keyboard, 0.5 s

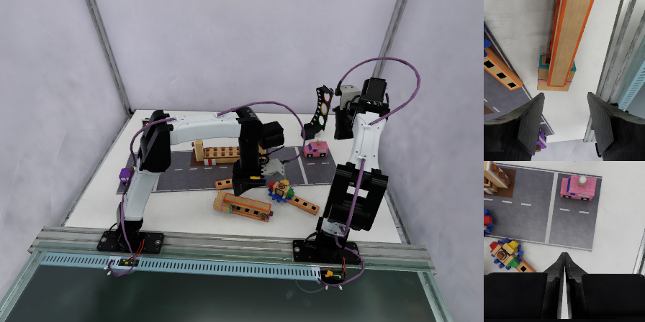R 300 574 727, -15 64 75, 98 1 19, 0. L -13 693 607, 5 99 -10, -9 -10 -99, 54. Camera 819, -1 69 73, 100 1 0

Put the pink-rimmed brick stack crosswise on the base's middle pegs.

R> a1 L> d4 f9 s7 i3 e7 j1 x1
